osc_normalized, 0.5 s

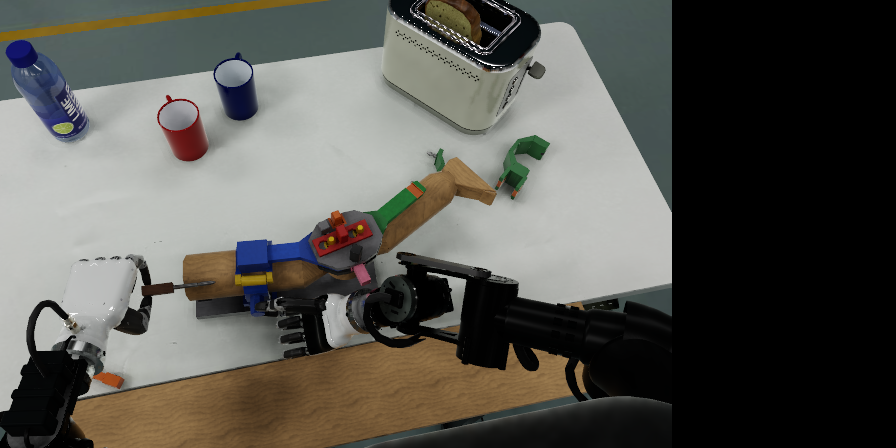R 387 94 78, 57 82 5, 8 0 -100, 19, tips -58 127 175, -65 171 193, -64 126 142, -82 132 131, -102 138 120. L 424 237 124, 26 -42 -87, 95 -4 31, 13, tips 20 128 183, 22 179 192, 28 136 142, 50 141 136, 71 145 129. Camera 98 30 867, 46 -8 -89, -17 -99 0

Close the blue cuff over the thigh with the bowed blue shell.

[0.000, 0.000, 0.000, 0.000, 0.000, 0.000, 1.00, 0.000, 0.000, 0.000, 0.000, 0.000, 0.000, 0.000, 0.000, 0.000, 0.000, 0.000, 0.000, 0.000, 0.000, 0.000, -0.008, -0.100, -0.018, -0.015, 0.003, -0.010, 1.00, 0.000, 0.000, 0.000, 0.000, 0.000, 0.000, 0.000, 0.000, 0.000, 0.000, 0.000, 0.000, 0.000, 0.000, 0.000]
